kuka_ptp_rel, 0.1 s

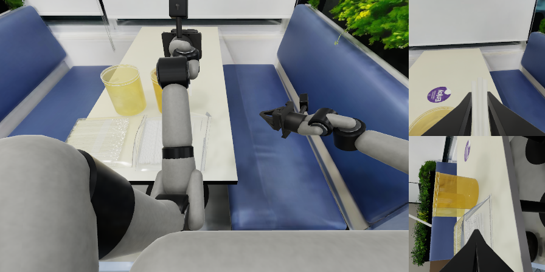R joints -22 59 -39 -106 124 13 -4, 572 -134 129, 70 65 -30, -5 -37 -93, 0. L joints -4 -17 -6 -123 -18 47 -10, 686 107 334, 99 -11 -6, -11 -99 2, 16. Torso joints 709. Base. Camera 63 58 561, 69 0 -73, 0 -100 0

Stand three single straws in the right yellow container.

L: PTP_REL {A1 0.00, A2 0.36, A3 2.17, A4 1.43, A5 1.05, A6 -5.53, A7 -1.51}
L: GRIP(16.3)
